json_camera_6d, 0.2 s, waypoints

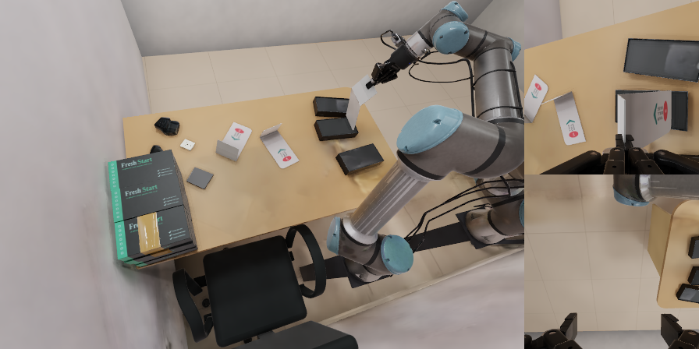R 1041 -252 682, -23 -5 97, -96 17 -22, 88. L 429 -355 952, -52 45 73, 83 6 56, 3. Camera 949, 12 -43 -89
{"right": {"position": [1.041, -0.252, 0.682], "rotation": [0.152, 0.984, 0.090, -0.962, 0.169, -0.216], "gripper": 0.088}, "left": {"position": [0.429, -0.355, 0.952], "rotation": [-0.209, -0.892, 0.400, 0.827, 0.057, 0.559], "gripper": 0.003}}

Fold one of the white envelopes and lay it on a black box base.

{"right": {"position": [1.041, -0.252, 0.682], "rotation": [0.152, 0.984, 0.090, -0.962, 0.169, -0.216], "gripper": 0.088}, "left": {"position": [0.433, -0.355, 0.955], "rotation": [-0.209, -0.893, 0.399, 0.827, 0.057, 0.560], "gripper": 0.000}}
